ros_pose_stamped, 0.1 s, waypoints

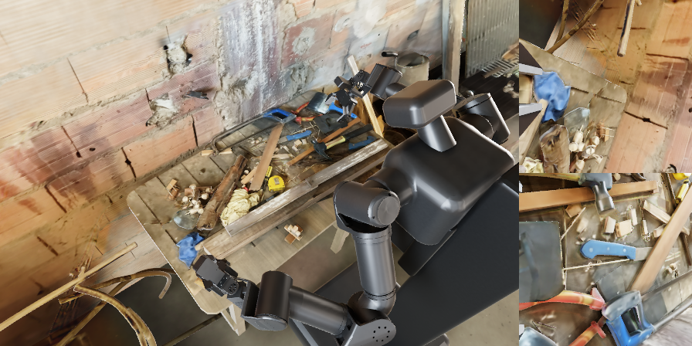R 540 -223 66, 18 62 -76, 97 -24 3, 107. L 222 583 156, 85 14 -51, 30 -92 24, 28. Camera -222 693 1175, 49 -35 -80, -57 -82 0
right_pose: {position: {x: 0.5405, y: -0.2226, z: 0.0662}, orientation: {x: -0.735, y: -0.584, z: -0.280, w: 0.200}}
right_gripper: {position: 0.1066}
left_pose: {position: {x: 0.2216, y: 0.5834, z: 0.1556}, orientation: {x: 0.846, y: 0.193, z: 0.496, w: 0.028}}
left_gripper: {position: 0.0280}

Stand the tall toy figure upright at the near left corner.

right_pose: {position: {x: 0.5405, y: -0.2226, z: 0.0662}, orientation: {x: -0.737, y: -0.584, z: -0.280, w: 0.195}}
left_pose: {position: {x: 0.2212, y: 0.5833, z: 0.1405}, orientation: {x: 0.846, y: 0.195, z: 0.495, w: 0.031}}
left_gripper: {position: 0.0180}
